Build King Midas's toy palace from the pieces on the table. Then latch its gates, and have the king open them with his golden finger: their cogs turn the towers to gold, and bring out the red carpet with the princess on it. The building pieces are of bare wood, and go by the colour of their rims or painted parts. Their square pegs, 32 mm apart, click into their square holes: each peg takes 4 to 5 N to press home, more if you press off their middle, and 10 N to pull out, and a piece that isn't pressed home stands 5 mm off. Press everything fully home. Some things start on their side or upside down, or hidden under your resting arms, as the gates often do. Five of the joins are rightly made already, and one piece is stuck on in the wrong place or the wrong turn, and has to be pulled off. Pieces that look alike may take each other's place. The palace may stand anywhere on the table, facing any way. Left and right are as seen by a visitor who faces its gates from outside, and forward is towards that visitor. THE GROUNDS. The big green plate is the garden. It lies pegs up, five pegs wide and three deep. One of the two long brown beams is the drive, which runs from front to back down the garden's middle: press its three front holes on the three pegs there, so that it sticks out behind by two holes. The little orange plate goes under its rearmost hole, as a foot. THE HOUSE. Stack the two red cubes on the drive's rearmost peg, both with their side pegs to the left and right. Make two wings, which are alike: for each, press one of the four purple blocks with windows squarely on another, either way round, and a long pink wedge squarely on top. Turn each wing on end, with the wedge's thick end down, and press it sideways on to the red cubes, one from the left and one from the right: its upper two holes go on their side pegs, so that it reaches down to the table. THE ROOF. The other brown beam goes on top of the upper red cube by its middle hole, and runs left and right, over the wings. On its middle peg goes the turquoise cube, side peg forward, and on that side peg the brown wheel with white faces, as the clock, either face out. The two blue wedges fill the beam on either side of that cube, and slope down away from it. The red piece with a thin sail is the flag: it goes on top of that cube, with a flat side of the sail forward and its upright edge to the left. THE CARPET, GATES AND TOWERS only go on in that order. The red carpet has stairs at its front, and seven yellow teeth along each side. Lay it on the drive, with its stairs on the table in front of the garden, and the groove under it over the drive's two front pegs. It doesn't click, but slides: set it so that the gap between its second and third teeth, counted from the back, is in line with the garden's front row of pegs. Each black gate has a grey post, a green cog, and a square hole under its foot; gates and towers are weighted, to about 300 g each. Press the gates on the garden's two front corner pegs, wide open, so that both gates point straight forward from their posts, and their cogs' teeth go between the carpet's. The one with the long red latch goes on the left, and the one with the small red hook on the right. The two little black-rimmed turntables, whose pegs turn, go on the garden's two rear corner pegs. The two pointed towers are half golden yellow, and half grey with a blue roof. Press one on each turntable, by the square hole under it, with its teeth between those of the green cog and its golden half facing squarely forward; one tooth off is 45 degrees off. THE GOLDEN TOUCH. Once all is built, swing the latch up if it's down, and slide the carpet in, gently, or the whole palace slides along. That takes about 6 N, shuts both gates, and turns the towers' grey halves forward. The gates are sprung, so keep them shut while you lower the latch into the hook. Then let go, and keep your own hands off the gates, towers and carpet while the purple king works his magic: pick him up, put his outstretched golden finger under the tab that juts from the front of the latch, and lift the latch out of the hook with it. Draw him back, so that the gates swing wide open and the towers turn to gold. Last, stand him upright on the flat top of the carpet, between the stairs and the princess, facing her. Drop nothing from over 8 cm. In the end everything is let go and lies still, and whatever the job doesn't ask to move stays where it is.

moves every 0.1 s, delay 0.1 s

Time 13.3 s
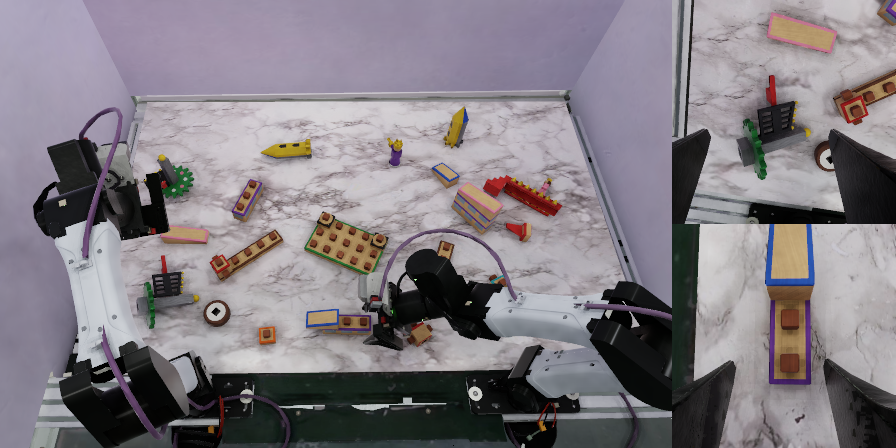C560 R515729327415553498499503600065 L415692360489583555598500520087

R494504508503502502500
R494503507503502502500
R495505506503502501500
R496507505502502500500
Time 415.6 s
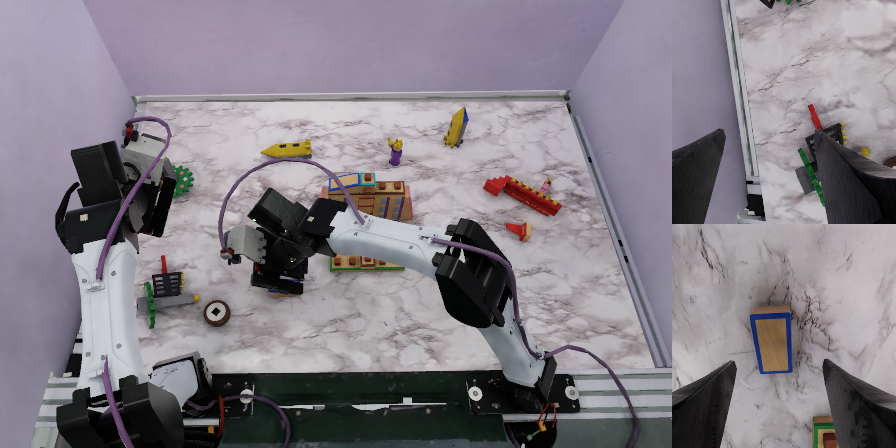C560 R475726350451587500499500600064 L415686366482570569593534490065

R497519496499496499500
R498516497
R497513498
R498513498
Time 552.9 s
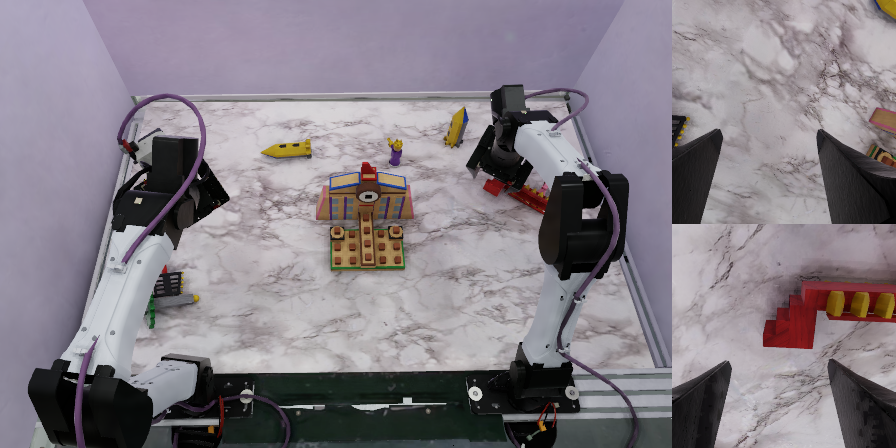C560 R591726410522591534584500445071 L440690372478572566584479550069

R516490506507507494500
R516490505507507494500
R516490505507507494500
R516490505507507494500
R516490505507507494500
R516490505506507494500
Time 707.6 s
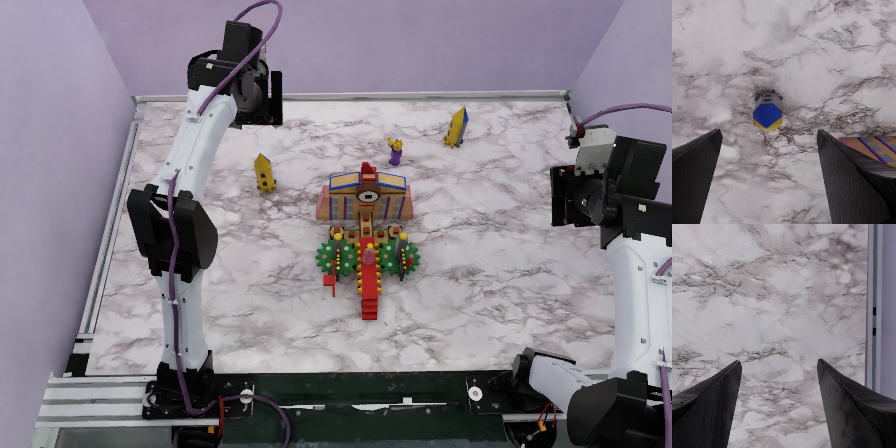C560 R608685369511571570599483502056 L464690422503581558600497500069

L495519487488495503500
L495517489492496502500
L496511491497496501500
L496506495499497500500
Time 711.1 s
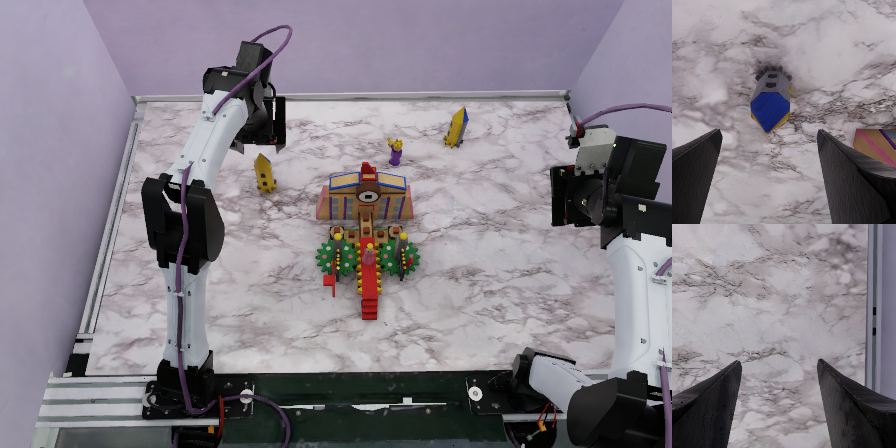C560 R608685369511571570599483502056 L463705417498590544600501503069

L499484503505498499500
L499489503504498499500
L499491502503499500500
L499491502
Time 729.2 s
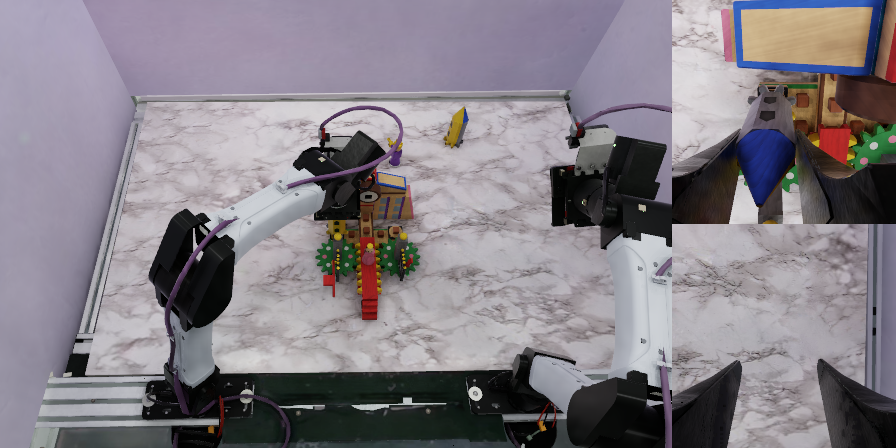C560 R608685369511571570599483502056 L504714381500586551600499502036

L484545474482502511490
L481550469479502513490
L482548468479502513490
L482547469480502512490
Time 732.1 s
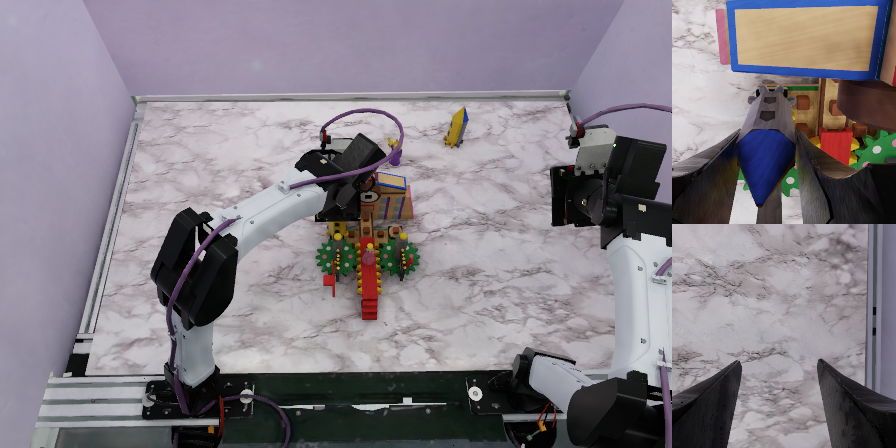C560 R608685369511571570599483502056 L504715381500586551600500501036

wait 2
L500502501
L500504501502499501490
L497511495498500503490
L493519489495500505490
L489526484491500507490
L485534478488500509490
L482540473485500510490
L479546468482501512490
L479546468482501512490
L480545469483501512490
L480545470483500511490
L481545470483501511490
L485535477487500509490
L490525485492500506490
L494515492496500503490
L498506499500499501490
L499501500501499501490
L500496502502499500490
L500496501
L500496501
L500499501
L500502501
L500502501
L499502501
L499502501
L500502501
L500502501
L500502501
L500502501
L500502501
L499502501
L499502501
L499502501
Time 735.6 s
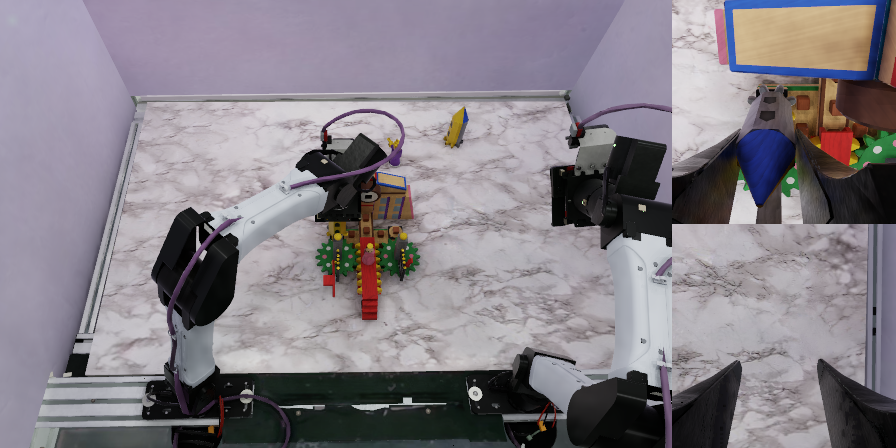C560 R608685369511571570599483502056 L504715381500586551600500501036

L499502501
L499502502
L499502502
L499502502
L499502502
L499502502
L499502502
L500502501
L500502501
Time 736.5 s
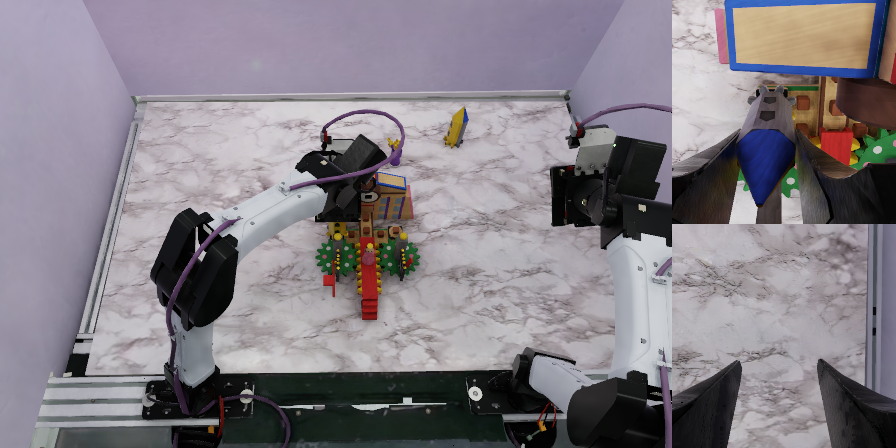C560 R608685369511571570599483502056 L504715381500586552600500501036

L500502501
L500502501
L500502501
R499494511500500500513 L501502501500500500518
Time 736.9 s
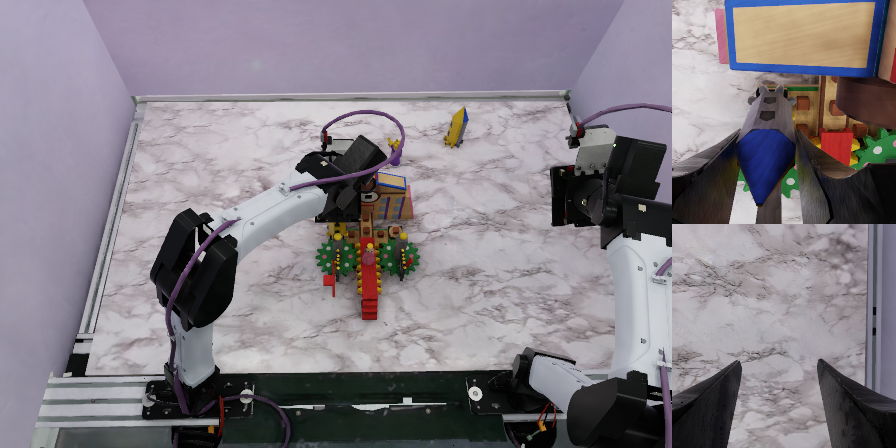C560 R608685369511571570599483502056 L504715381500585552600500501036

R498488522500499501513 L501502501500500500518
R496483535500499502510 L502497501500500500518
R494479542501499503500 L499494498497500502500
R492481539501499503500 L498492494495500503500
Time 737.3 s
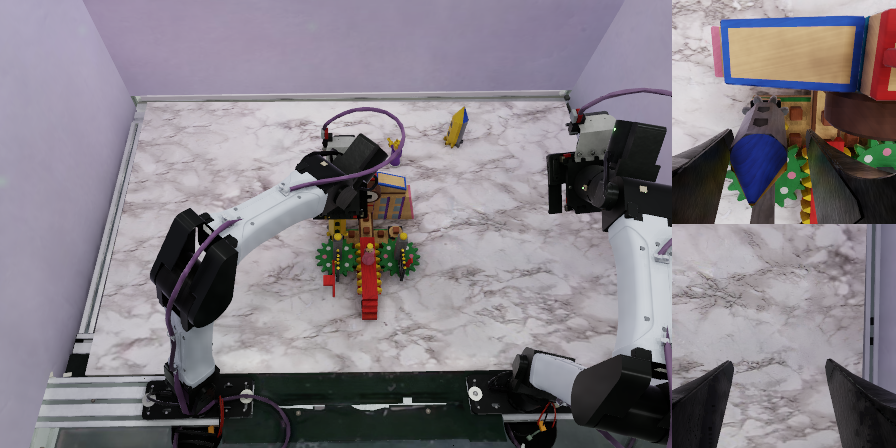C560 R608683376509571569599484503068 L506714383501583556600498501053

R492483539500499503500 L498488495495500502500
R491485539500499503500 L497489493494501503500
R489487542500499503500 L495493491493501504500
R491492529 L496496490492501504500
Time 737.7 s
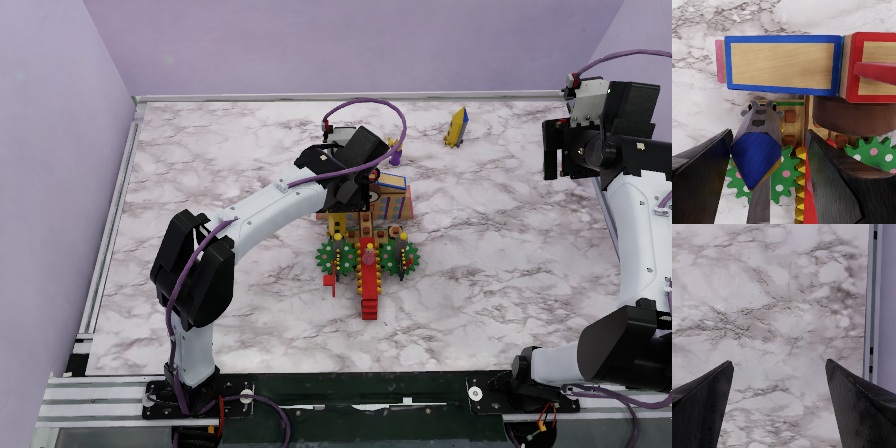C560 R606678390506571570599486505068 L506709385502582558600497502053

R490495528499500503500 L496496490492501504500
R489496530499500503500 L496496490492501504500
R486493540500500503500 L495497489491501505500
R488497531 L495500488491501505500
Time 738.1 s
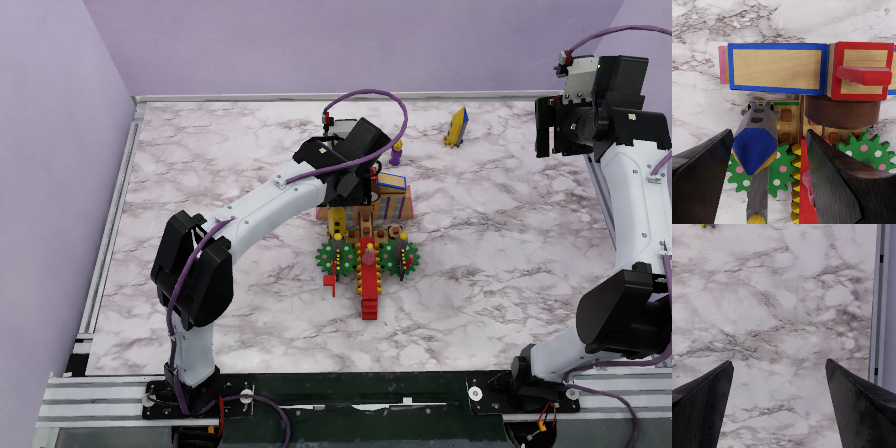C560 R604677401504571570599488506068 L507705386502581559600496502053

R487502529498500503500 L494499488491501505500
R487503530498500503500 L493498487491501505500
R484500539 L494494487491501505500
R486502530 L494497488491501505500
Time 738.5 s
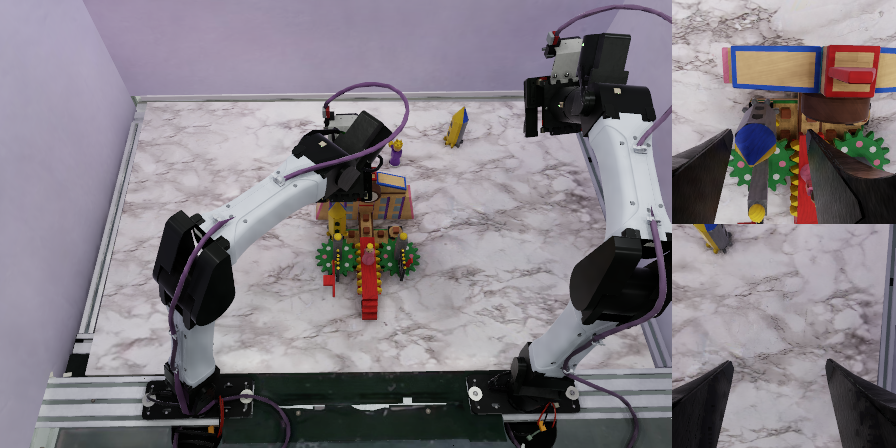C560 R601677412501571570599491508068 L507701386502581558600496502053

R484508527498499502500 L494495487491501505500
R484509526498500503500 L492494486491501505500
R481508535500500503500 L492490485491501505500
R483507527 L492494486491501505500
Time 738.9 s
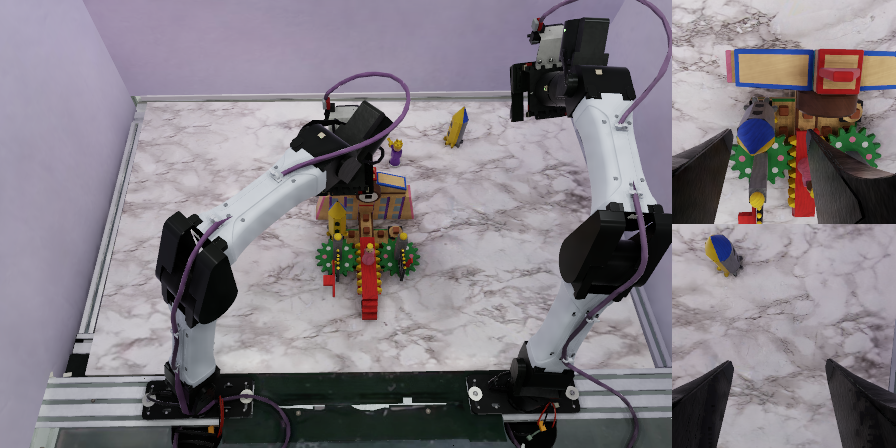C560 R597679423499572570599493509068 L507696386502581559600496502053

R481513525498499502500 L486493486491500504500
R480514526498500502500 L479493486491500505500
R478513533500500503500 L474489486491499504500
R482513524 L477489488492499503500
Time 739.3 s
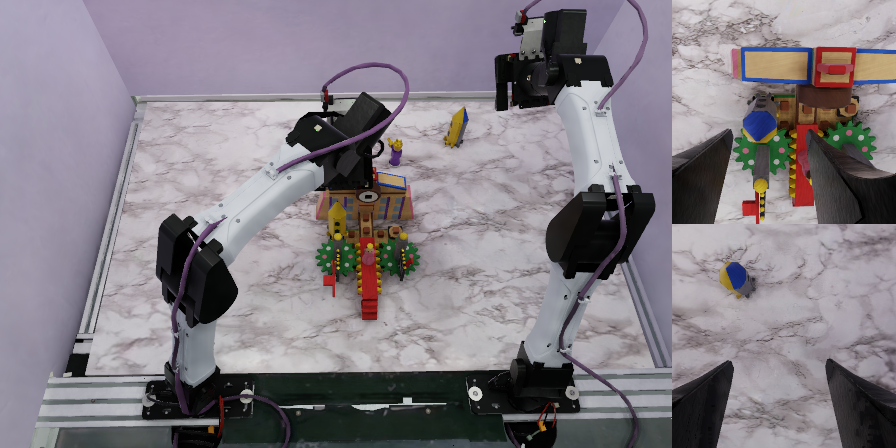C560 R592683432496572569599495510068 L506692386502581558600496502053

R480519521498500502500 L467486489493498501500
R479519521498500502500 L459485488493498499500
R475518528500499503500 L451482487494498498500
R480515520 L460486484494499498500
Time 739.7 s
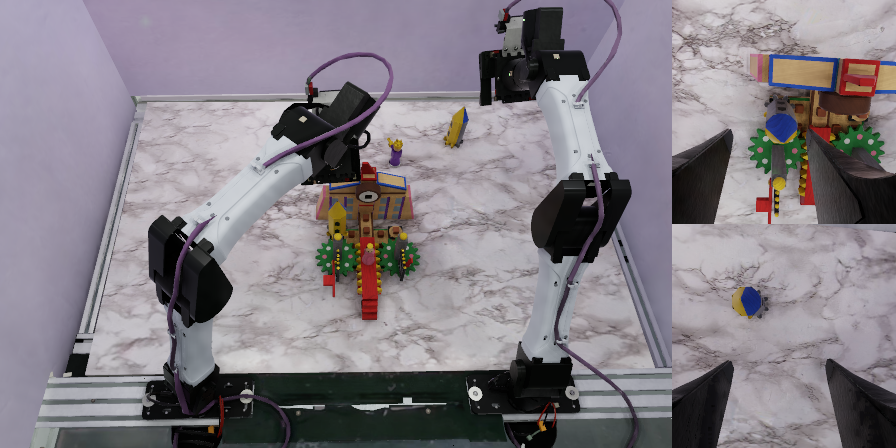C560 R586689441494572569599497511068 L499688387499581558600496507053

R481519514498500502500 L462492482494500498500
R483517511498500502500 L464499481494500498500
R481514514 L458504482493500497500
R482515513 L453501484496498495500
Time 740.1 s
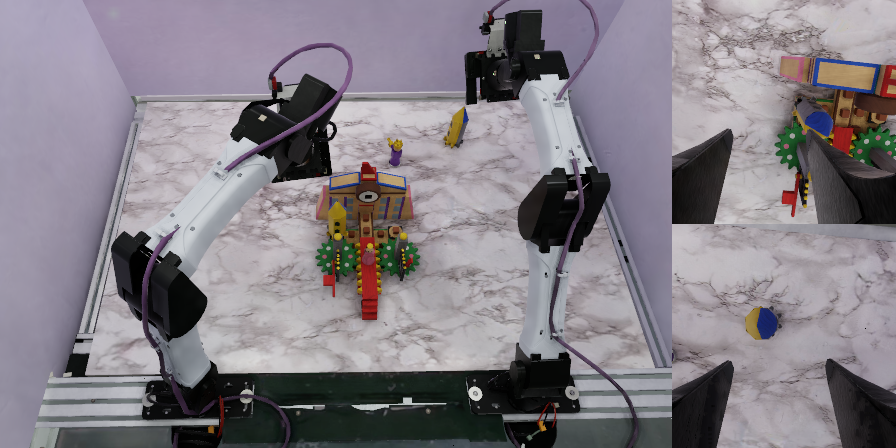C560 R582696447492573568599499512068 L486684386498581559599494512053

R486518509 L455499483498498494500
R490516508500500501500 L459501481499499494500
R494512507 L462504480499500494500
R496513506 L463507479500500494500
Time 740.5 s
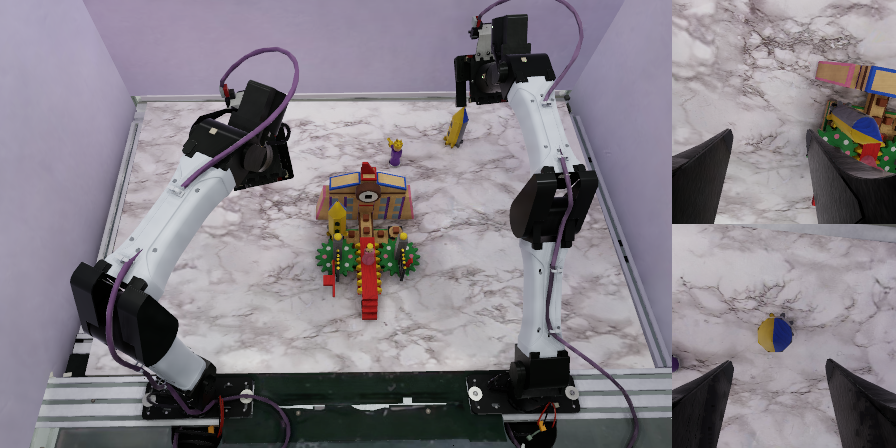C560 R578700449491573567599500513068 L470684383495579561598490520053

R496516504 L464510479500500494500
R496506503 L469510478500501495500
R496494505504501501500 L475509480500501495500
R496489504505500501500 L482509483500502495500
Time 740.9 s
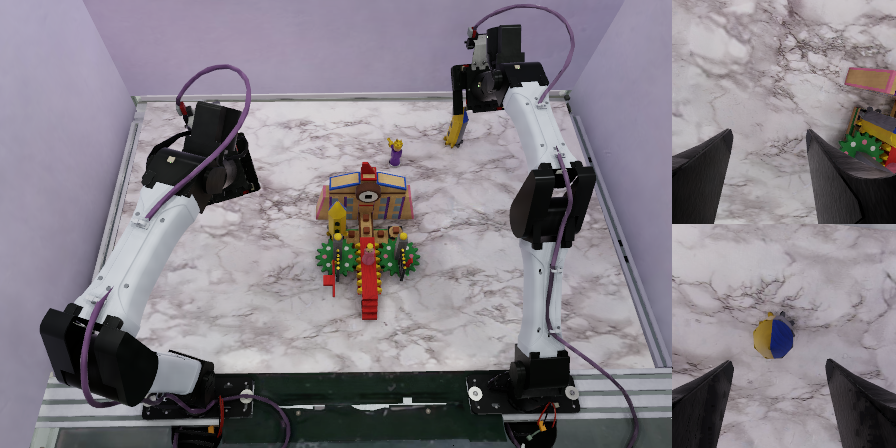C560 R578707449491575565599500513068 L455686378493576564596487526053

R496488503504500501500 L490509486498504496500
R496489502504500501500 L494509487498504496500
R496487501503500501500 L496509488497504496500
R496487501503500501500 L496510487497504496500
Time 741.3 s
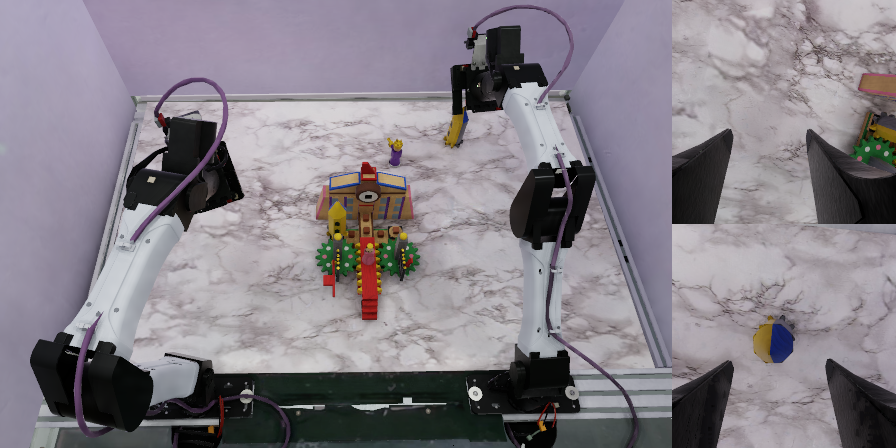C560 R578708450491575566599500513068 L449687376492574567595485528053

R496487501503500501500 L497508487497503496500
R496487501503500501500 L500507489497504497500
R496487501503500501500 L501507490496504497500
R496487501503500501500 L500508490496504497500
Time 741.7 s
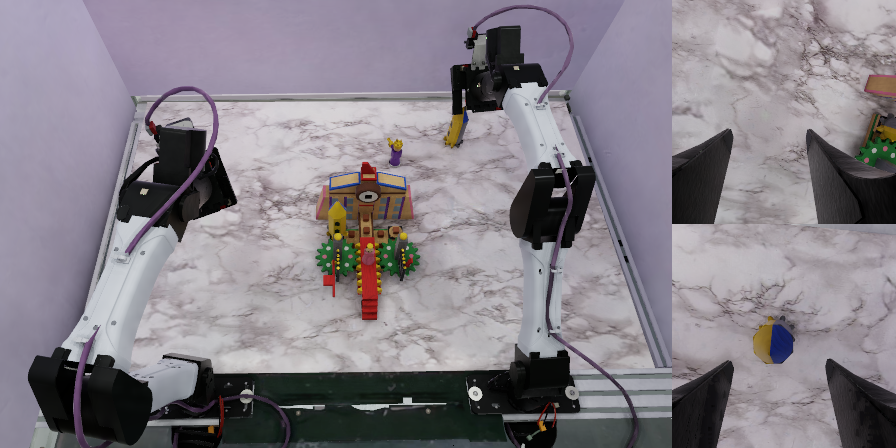C560 R578708450491575566599500513068 L447688374492572568594483529053

R496487501503500501500 L499510489496503497500
R496487501503500500500 L499510487496503496500
R497488501503500500500 L502507489496504496500
R497488501503500500500 L504505491496504496500
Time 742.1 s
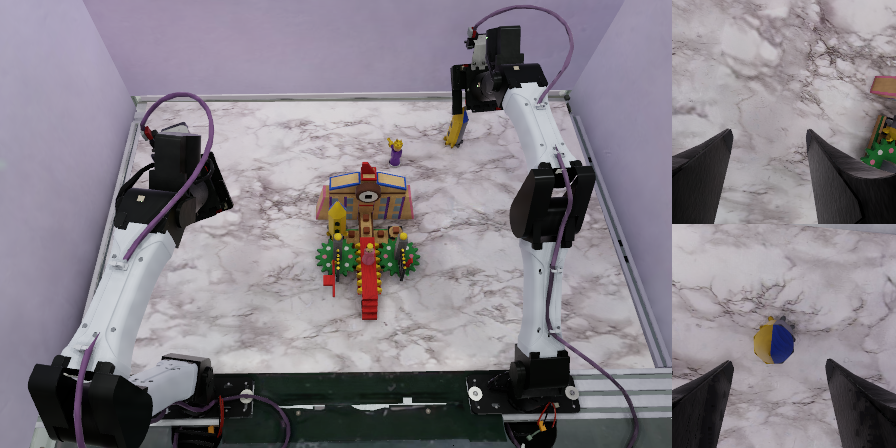C560 R578708450491575566599501513068 L445690373491572569594483530053

R498488501503500500500 L506505493495505497500
R498488501503500500500 L507507493495505497500
R498488501503500500500 L507507492495505497500
R498488501503500500500 L507507492495505497500
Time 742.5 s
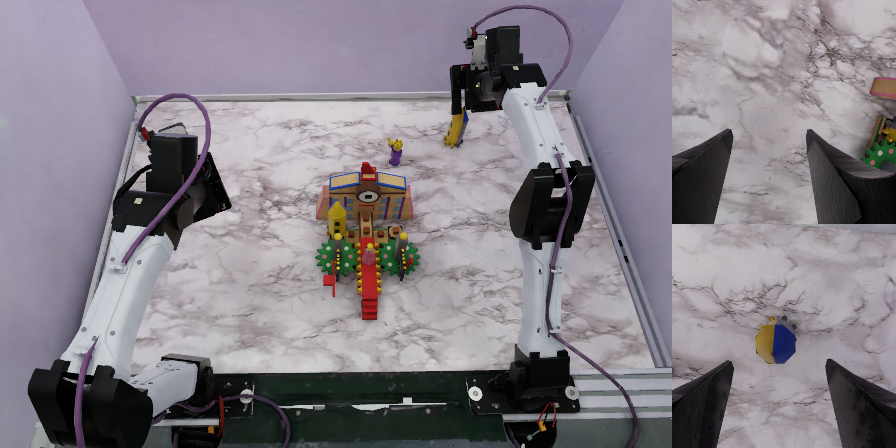C560 R578708450491575566599501513068 L444689373491571570594483530053

R498488501503500500500 L507507492494505497500
R499488501503500500500 L507506492494505497500
R499489501 L507506492494505497500
R500491501 L507506492495505497500
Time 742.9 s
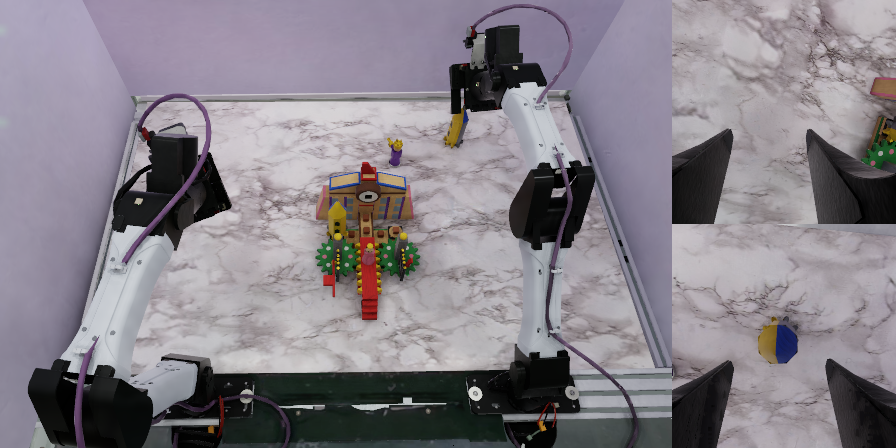C560 R577707450491574566599501513068 L444689373491571570594483530053

R501495501 L507506492494505497500
R501498500 L507506492494505497500
L507506492494505497500
L507506492494505497500
L507506492495504497500
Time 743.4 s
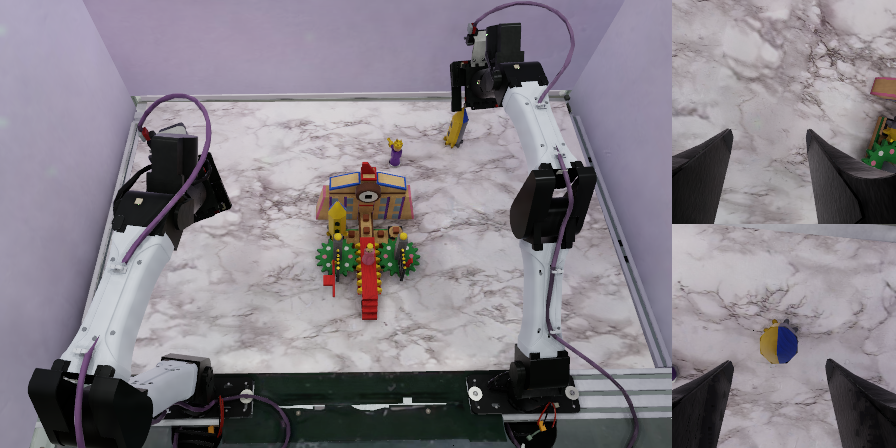C560 R577705450490573568599501513068 L444689373492571570594483529053

L506506492495504497500
L504505493495503498500
L503504494496502498500
L501504494496501498500
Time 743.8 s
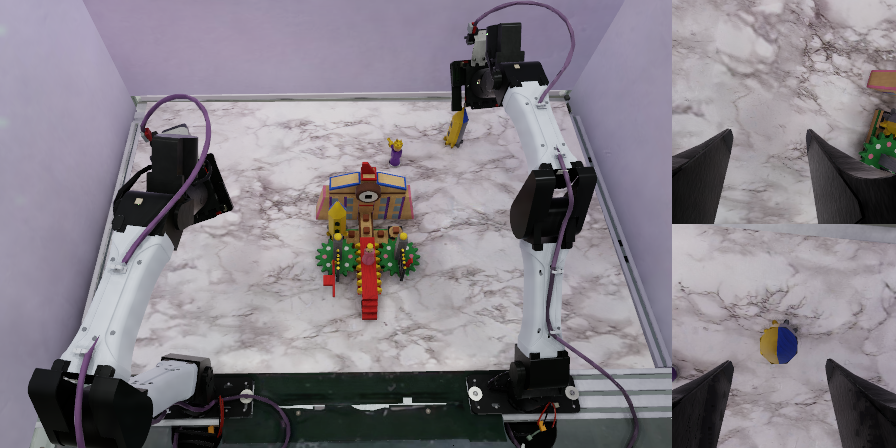C560 R577705450491573568599501513068 L446690372494572569595482527053

L501504495496501499500
R500503499 L501504495496501499500
R500503499 L501504495496501499500
R500503499 L501503495496501499500
R500503499 L501503495497501499500
R500503499 L502503495497501499500
R500509500 L502503496497501499500
R499515501 L501503496497501499500
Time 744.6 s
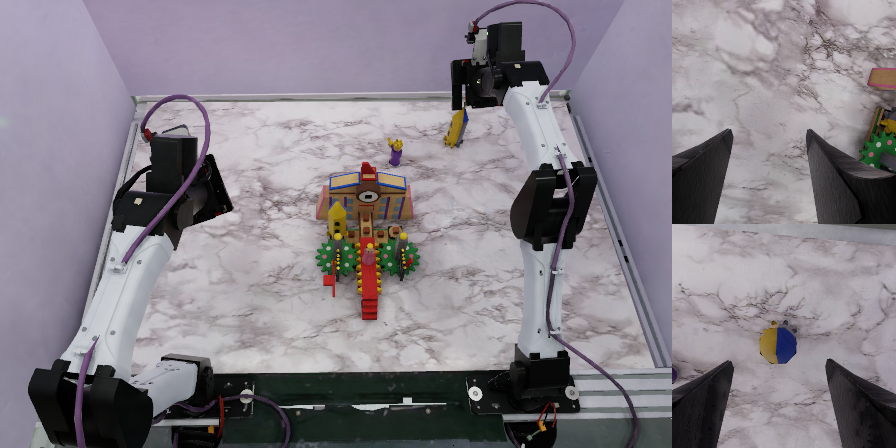C560 R577704450491572568599500513068 L446690372495573568595482527053

R498519502 L501503496497501499500
R498519504501500499500 L501503496497501499500
R498518505 L502503496497501499500
R498516506 L501503496497501499500
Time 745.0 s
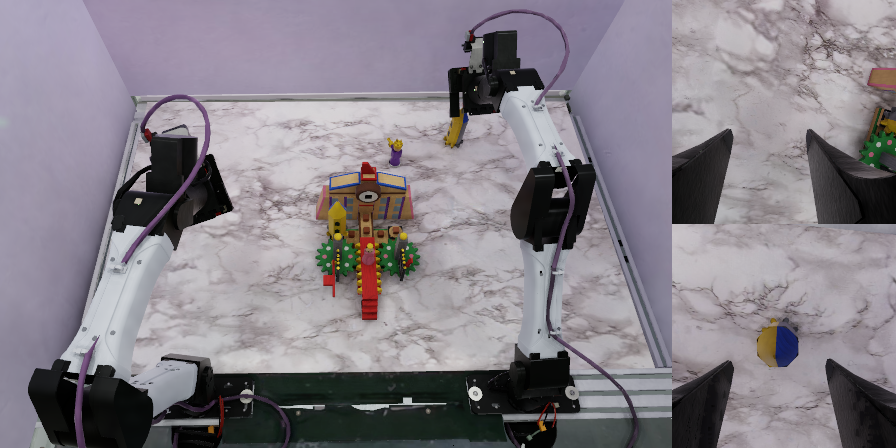C560 R577711450491574567599500513068 L446690372495573568595482527053

R498513507503499500500 L501503496497501499500
R499511508504499500500 L501502496497501499500
R499513507 L501502496
R500514506 L501502497
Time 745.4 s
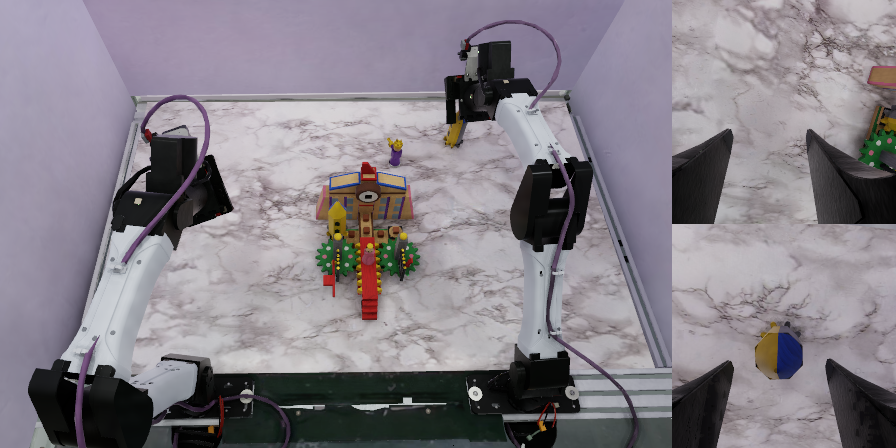C560 R576716450491573567599500513068 L446690372495573568595481527053

R500513506 L501502497
R499514506 L501502497
R499516505 L501502497
R500516504 L501502498
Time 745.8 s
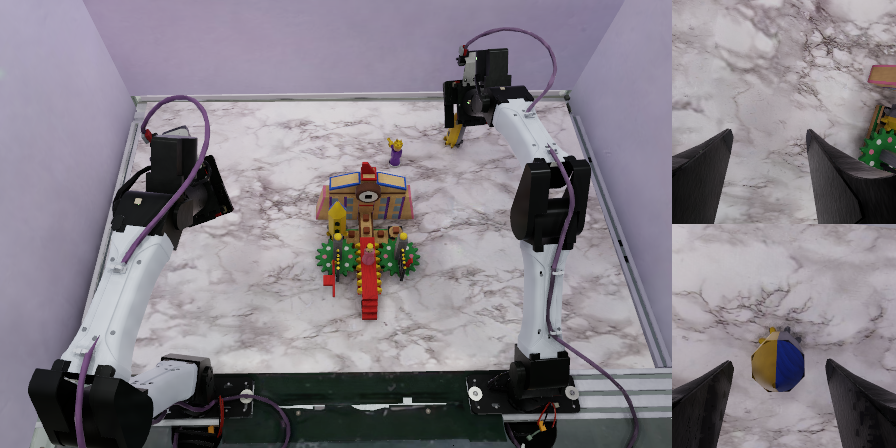C560 R576720451491572569599500513068 L446690371495573568595481527053

R500516503 L501502497
R499517503 L501502497
R499518503 L501502498
R500519502 L501502498
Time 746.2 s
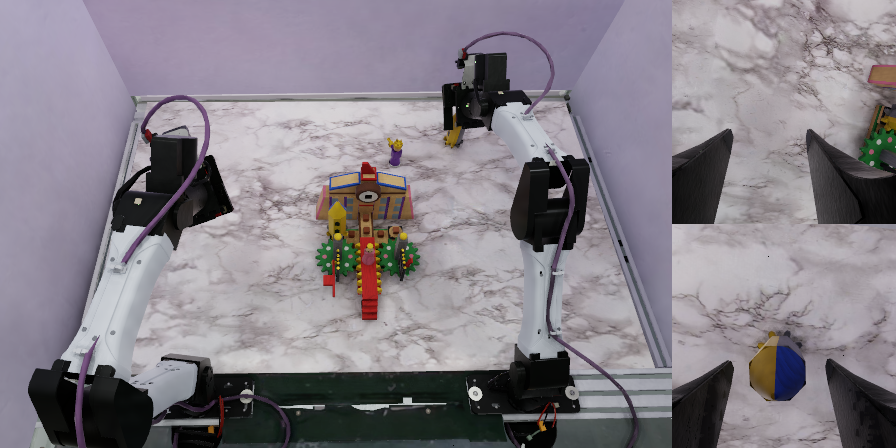C560 R576721452491571570599500513068 L446690371495573568595481527053

R500520502 L501502498
R500521500 L501501498
R500518500 L501502498
R500518500497500500500 L501501498
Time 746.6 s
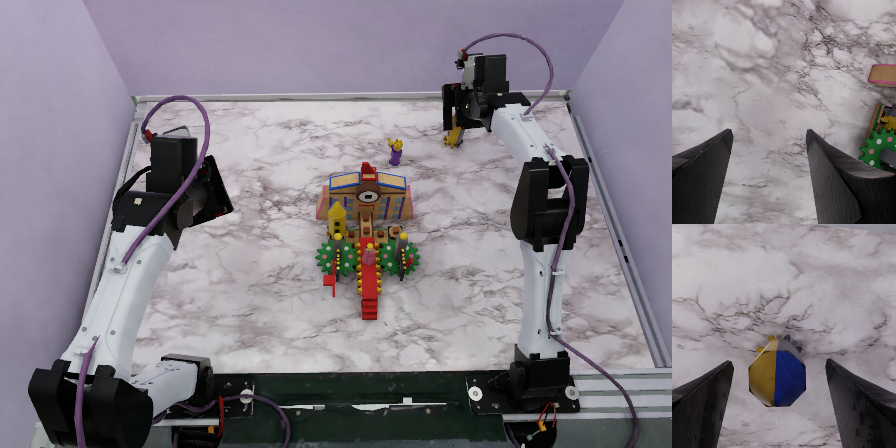C560 R576722453491570571599500513068 L446691371496574567595481527053

R500518499497500500500
R500517499497500500500
R500518499497499500500
R500518499496500500500
R500518499496500500500
R500518499496499500500
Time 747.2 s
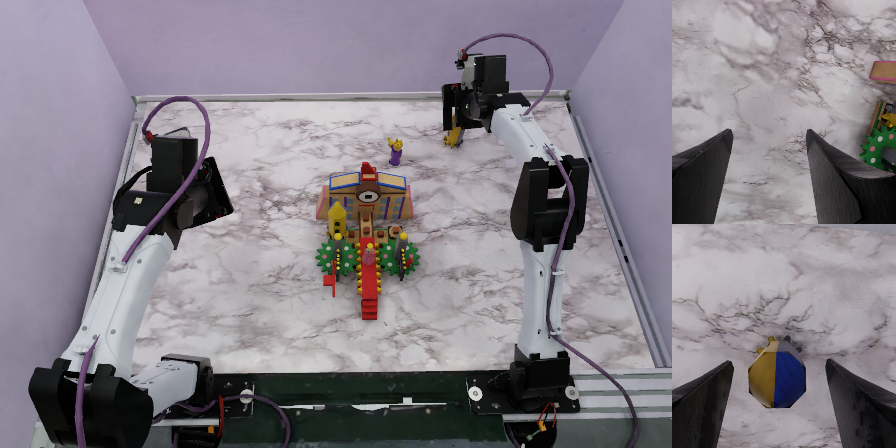C560 R576722453491570571599500513068 L446691371496575566595482527053

R500518499496499500500 L500498500
R500518499497499500500
R500518499497499500500
R500518499496499500500
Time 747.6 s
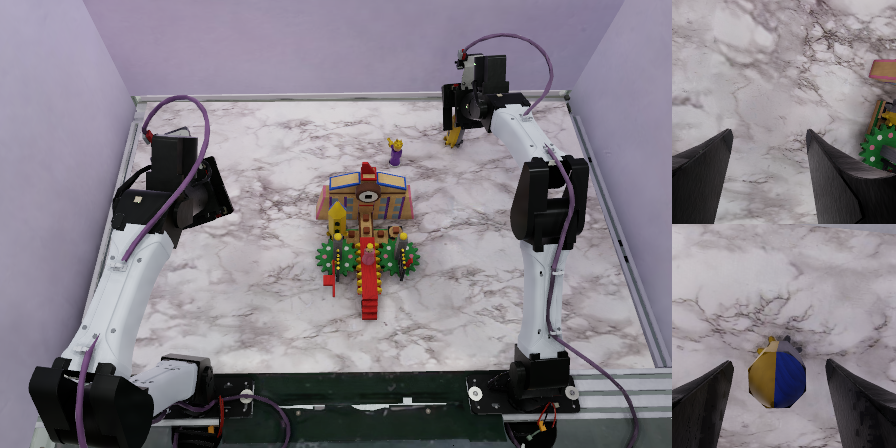C560 R576722453491570571599500513068 L446691371496575566595481527053

R500518499496499500500
R500518499496500500500
R500518499496500500500
R500518499496499500500
R500518499496499500500
R500518499496499500500
R500518499496499500500
R500518499496500500500
R500517499496500500500
R500516499497500499500
R500513499
R500512499
R500512499
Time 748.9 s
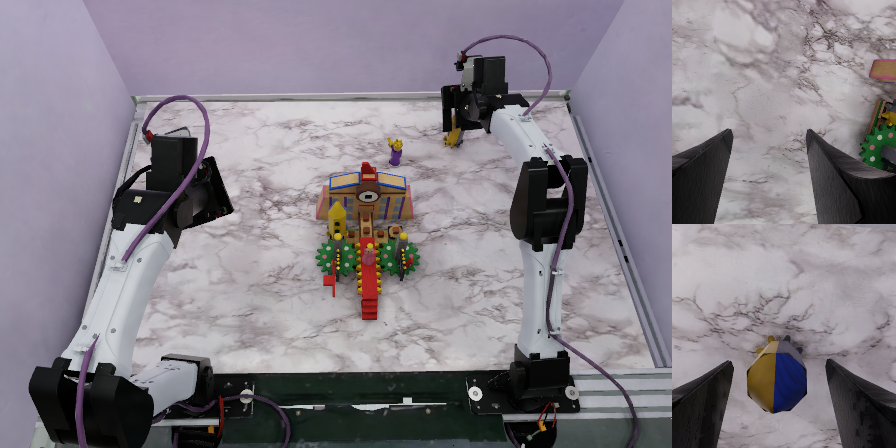C560 R576723453491570570599500513068 L446691371496575566595481527053

R499514499497499500500
R499516499496499500500
R499516499496499500500
R500516499496499500500
R500514499497499500500
R499511499
R500510499
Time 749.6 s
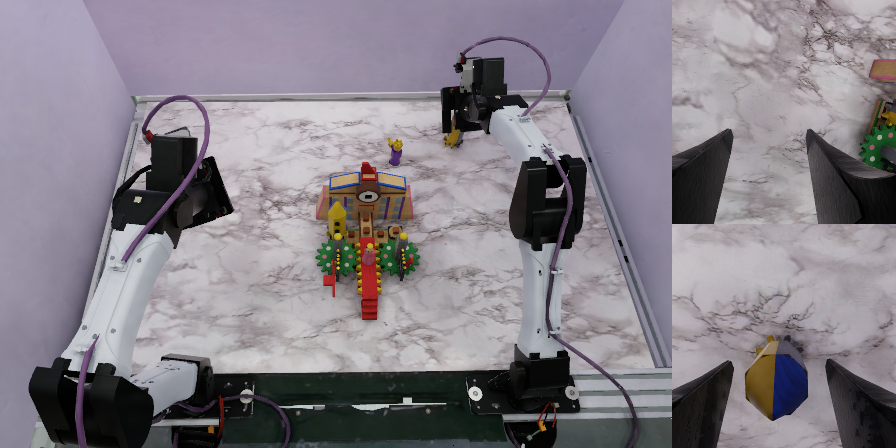C560 R576725453491571570599500513068 L446691371496575566595481527053

R500511499
R500511499
R500511499
R500511499
R500511499
R500510499
R500509499
R500506500
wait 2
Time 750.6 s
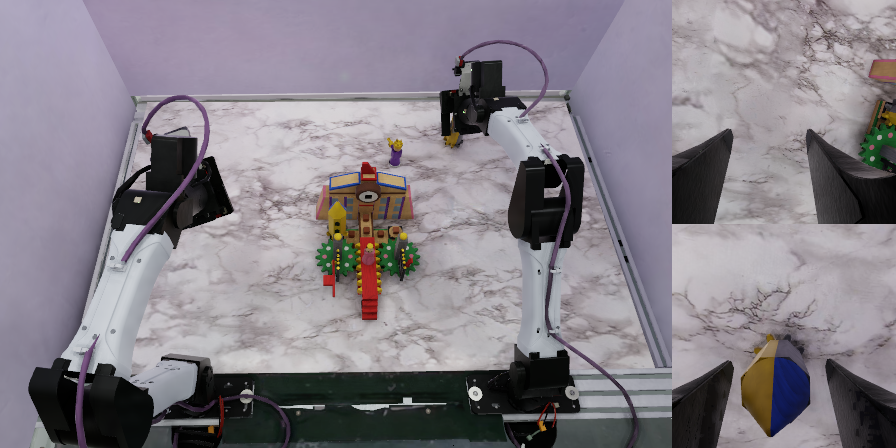C560 R576727452491572569599500513068 L446691371496575566595481527053

hold
R500500500499500500460
R500500500499500500460
R500499500500500500460
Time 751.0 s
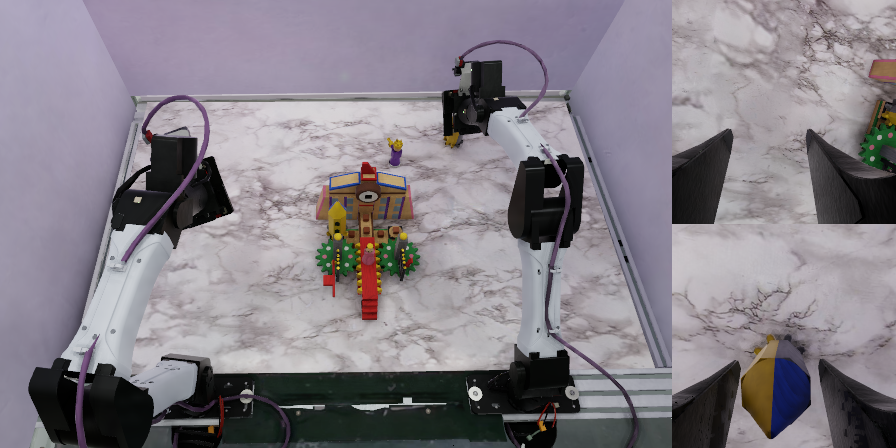C560 R576728452491572568599500513047 L446691371496575566595481527053

R500499500500500500464
R500499500500500500464
R500499500500500500464
hold
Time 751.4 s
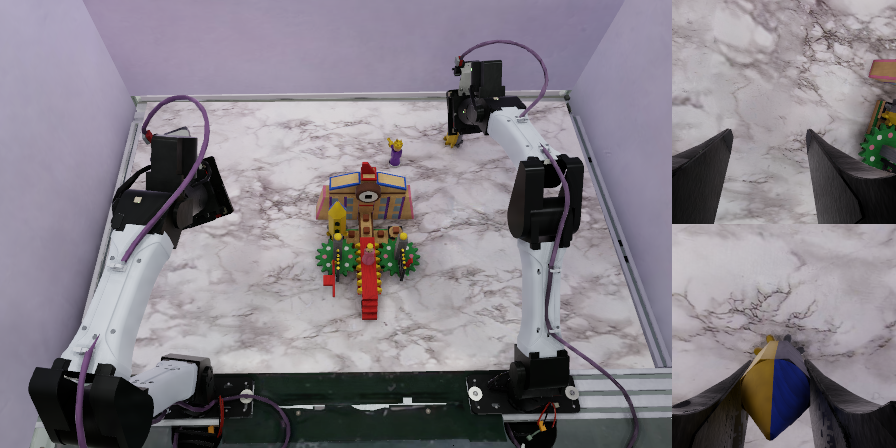C560 R576728453491573568599500513036 L446691371496575566595481527053

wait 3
R500489501
R500479502
R499461498500499500490
R498445496501498500490
R494433488502495500490
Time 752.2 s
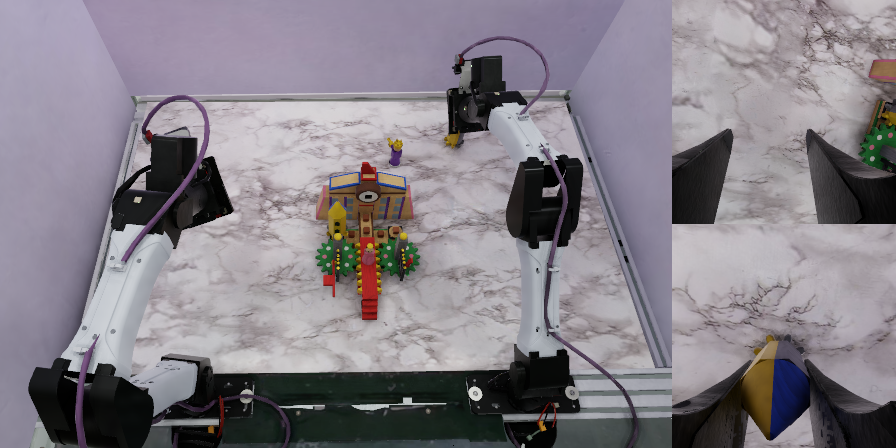C560 R576725451491575565599500513036 L446691371496575566595481527053

R492429479503493499490
R489432467502490499490
R487427458502488498490
R488432468505490499490
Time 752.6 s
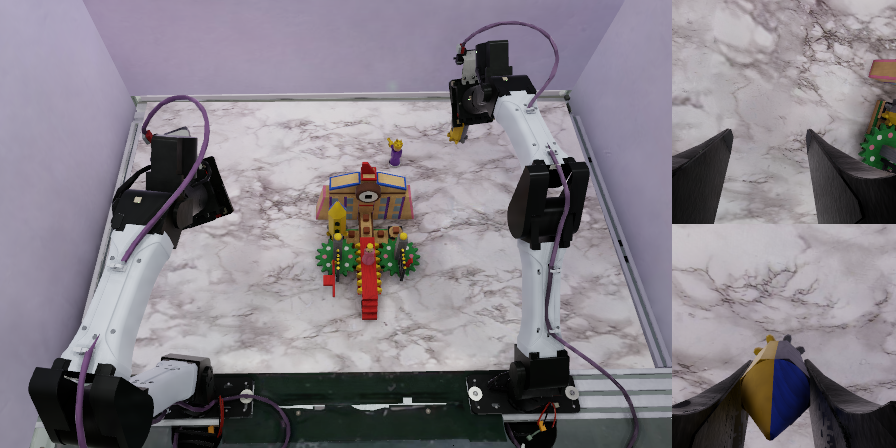C560 R575716446489579561598500518036 L446691371496575566595481527053

R488433465506490500490
R489440461505489500490
R489450453503488499490
R488451452503487499490
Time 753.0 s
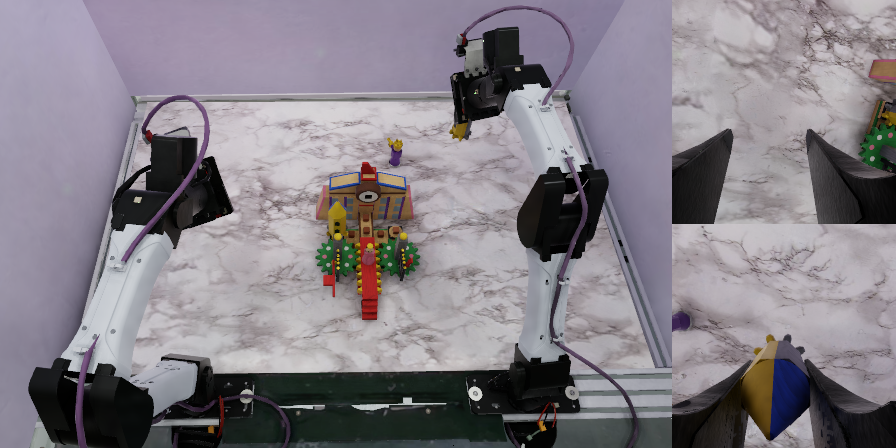C560 R572702436484579560596499527036 L446691371496575566595481527053

R489453460504488499490
R487455461505487500490
R488460459504486500490
R489467459503487500490
